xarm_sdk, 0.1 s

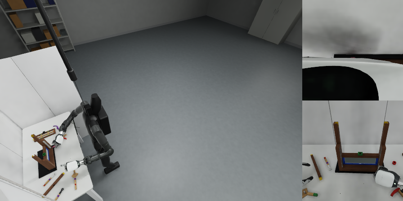R 509 -119 24, 69 -1 -72, 3 100 1, 14, tips -57 135 171, -53 172 165, -41 122 106, -58 127 97, -85 124 93. L 403 265 170, 66 -61 -44, 69 25 68, 51, tips -5 116 188, -5 188 182, 5 124 115, 24 130 113, 45 130 116. Camera -29 1224 1692, -37 -59 -72, -84 53 0
right.set_servo_cartesian([509.0, -119.0, 24.5, 179.5, 44.0, 178.1])
right.set_gripper_position(126)
right.move_thumb(-57.4, 135.3, 171.2)
right.move_index(-52.6, 172.4, 165.2)
right.move_middle(-40.7, 121.9, 105.7)
right.move_ring(-58.5, 127.2, 97.2)
right.move_little(-85.2, 123.8, 92.6)
left.set_servo_cartesian([403.4, 264.5, 170.1, 122.7, 36.2, 67.7])
left.set_gripper_position(456)
left.move_thumb(-4.8, 116.3, 188.2)
left.move_index(-5.4, 187.7, 181.6)
left.move_middle(4.7, 123.7, 114.6)
left.move_ring(23.5, 129.6, 112.7)
left.move_little(44.6, 130.3, 116.5)

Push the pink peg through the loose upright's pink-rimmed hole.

right.set_servo_cartesian([503.9, -121.1, 23.2, 179.6, 44.0, 178.5])
right.set_gripper_position(188)
right.move_thumb(-57.5, 134.8, 171.3)
right.move_index(-52.5, 171.9, 165.1)
left.set_servo_cartesian([403.4, 264.5, 169.9, 122.7, 36.2, 67.7])
left.set_gripper_position(445)
left.move_thumb(-4.8, 116.2, 188.2)
